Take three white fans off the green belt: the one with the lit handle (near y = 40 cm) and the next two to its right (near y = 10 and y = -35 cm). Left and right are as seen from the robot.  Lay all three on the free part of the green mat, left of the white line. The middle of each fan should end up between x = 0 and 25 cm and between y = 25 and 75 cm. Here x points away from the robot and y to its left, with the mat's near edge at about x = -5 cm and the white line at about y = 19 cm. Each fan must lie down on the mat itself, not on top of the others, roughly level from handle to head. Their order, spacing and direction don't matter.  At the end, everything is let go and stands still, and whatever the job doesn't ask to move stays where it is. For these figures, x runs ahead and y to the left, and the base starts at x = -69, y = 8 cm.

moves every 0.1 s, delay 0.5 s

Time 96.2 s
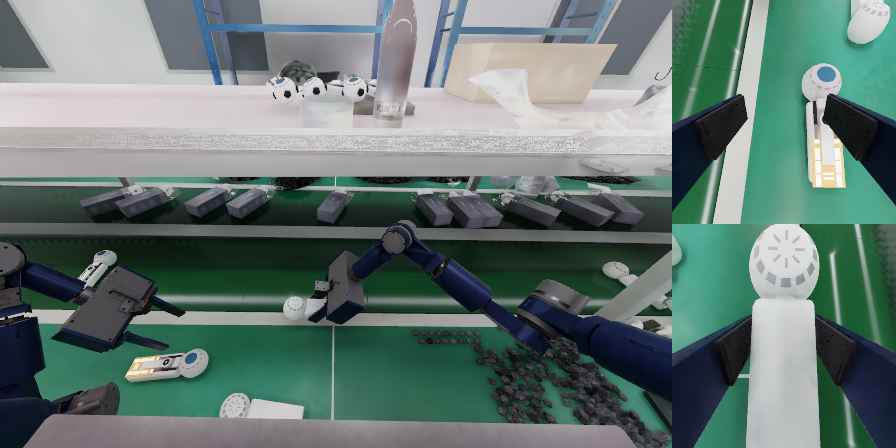C538 R485642337444583504502497600050e589599302 L401639321557582505507501400076e381625273 E500537

R478499472500503500490
R487500483
R487503484500501501490
R482506477
R480506475500502500490
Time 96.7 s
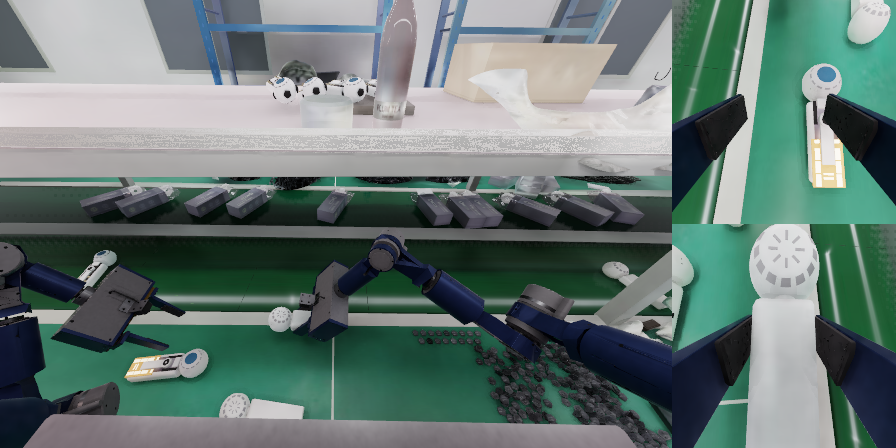C538 R476642326444583506506497600050e584601300 L401639321557582505507501400076e381625273 E500537

R489503487
R495509493
R495516495
R495515494
R497512495
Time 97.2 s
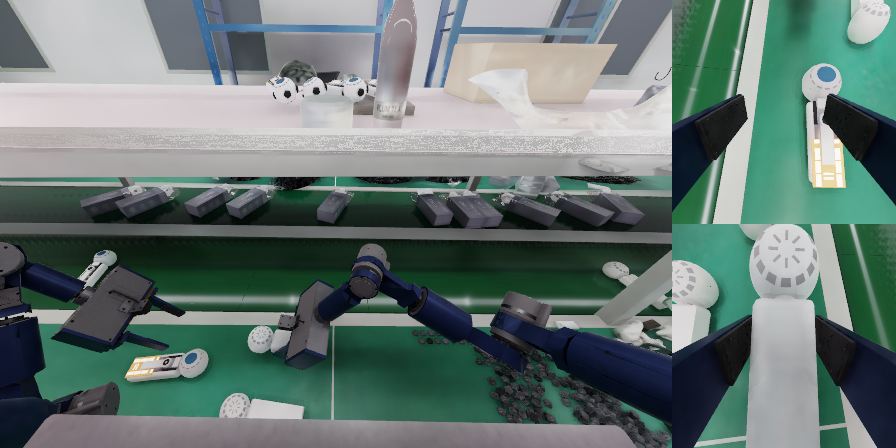C538 R467644314444583508510497599050e578604297 L401639321557582505507501400076e381625273 E500537

R498508497
R499507499
R499507500
R499506500
R500505500
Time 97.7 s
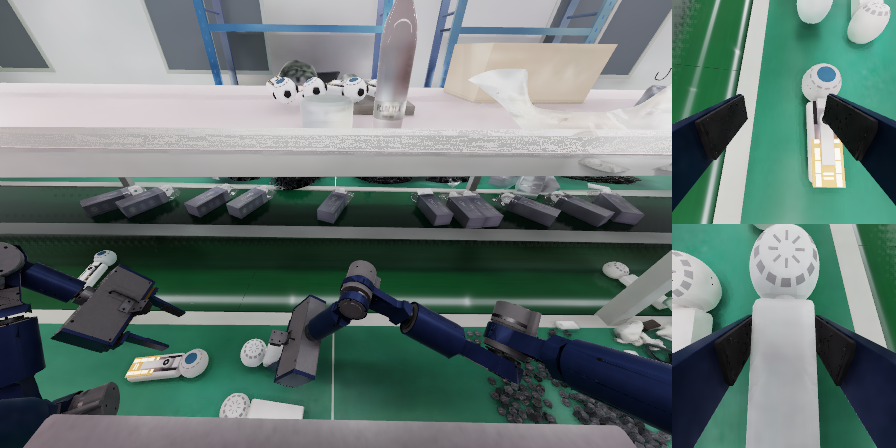C538 R464650310444583508511497599050e575607294 L401639321557582505507501400076e381625273 E500537

R500505500
R500505500
R500504500
R500503500
hold
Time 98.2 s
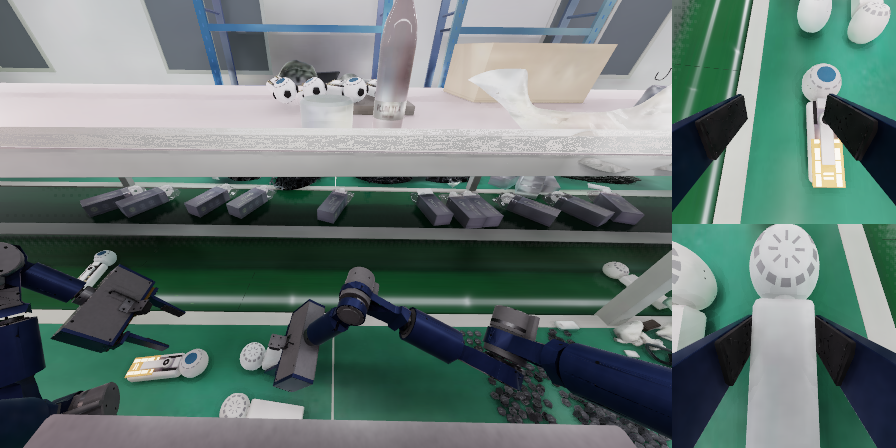C538 R463654310444582508511497599050e575609293 L401639321557582505507501400076e381625273 E500537

hold
hold
hold
R500500500499501500527
R500500500499501500527
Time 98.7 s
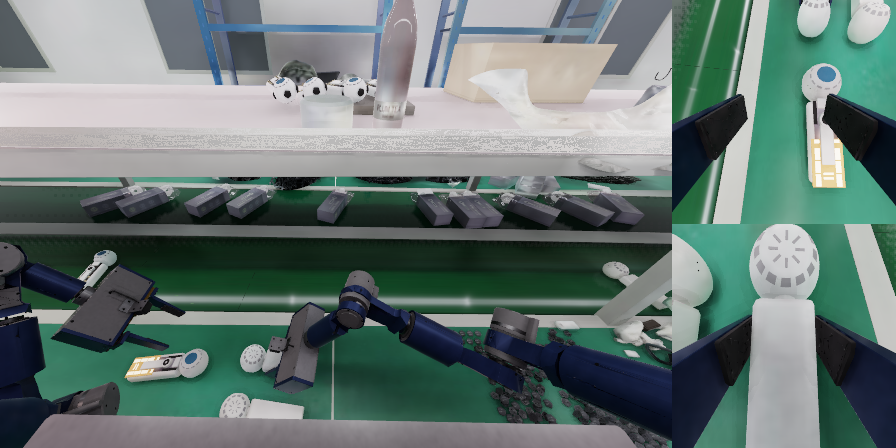C538 R463656310444582508511497599050e575610292 L401639321557582505507501400076e381625273 E500537

R500500500500500500517
hold
hold
hold
R502487500
R504474500
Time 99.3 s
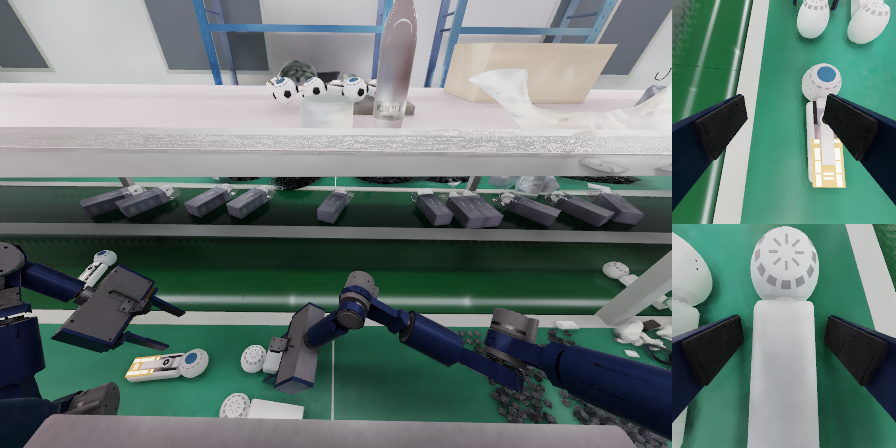C538 R463656310444582508511497599076e575610292 L401639321557582505507501400076e381625273 E500537

R507463500
R508456500
R504474501
R501495501
R501501499
R500500500
hold
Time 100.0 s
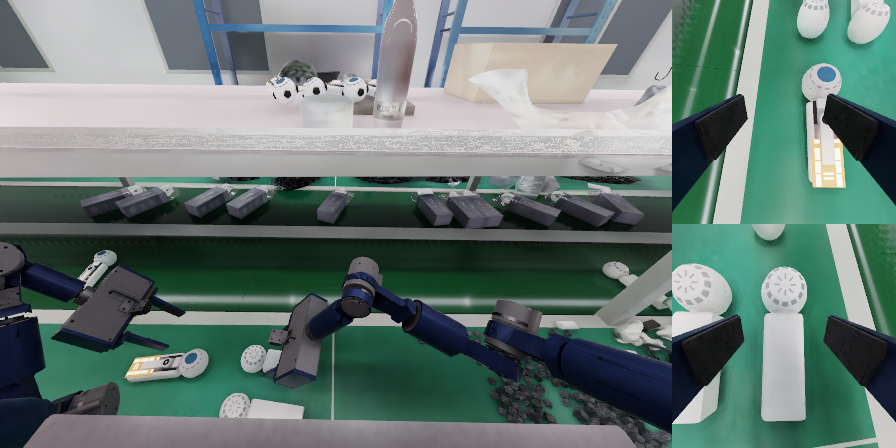C538 R465644309444582508511498599076e575606295 L401639321557582505507501400076e381625273 E500537

hold
hold
hold
hold
hold
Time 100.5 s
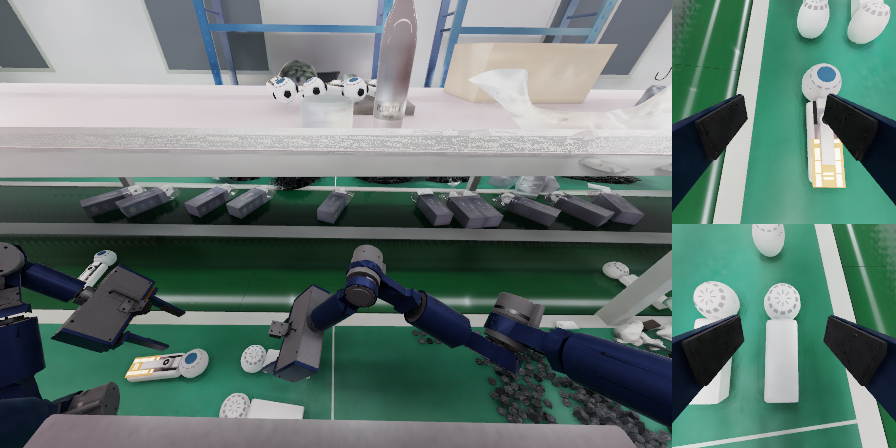C538 R465639309443582508511498599076e575604297 L401639321557582505507501400076e381625273 E500537

hold
hold
hold
hold
hold
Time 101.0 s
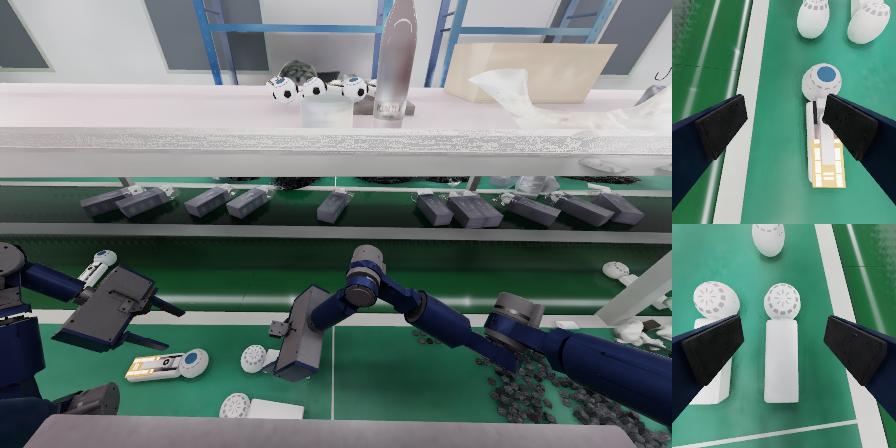C538 R465639309443582508511498599076e575604297 L401639321557582505507501400076e381625273 E500537

hold
hold
hold
hold
hold
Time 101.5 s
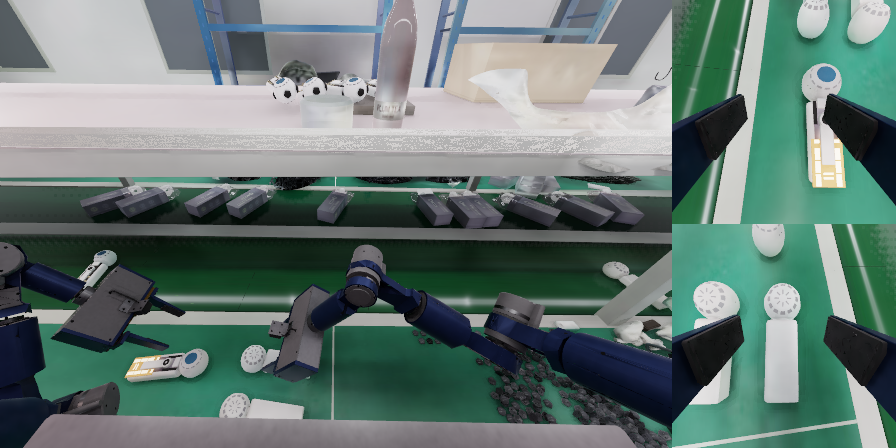C538 R465639309443582508511498599076e575604297 L401639321557582505507501400076e381625273 E500537

done
